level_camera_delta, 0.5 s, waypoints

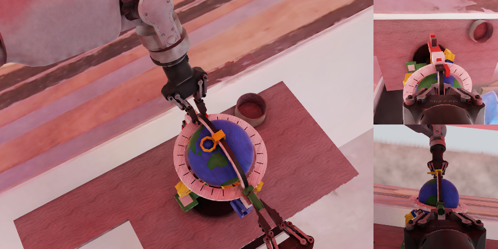R 142 759 212, -52 1 86, 85 -13 51, 15. L 29 728 387, 33 90 -28, 84 -15 52, 12. Camera 882, 0 89 46, 100 0 0

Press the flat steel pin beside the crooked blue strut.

R497500505500500500485 L500500500500500500488
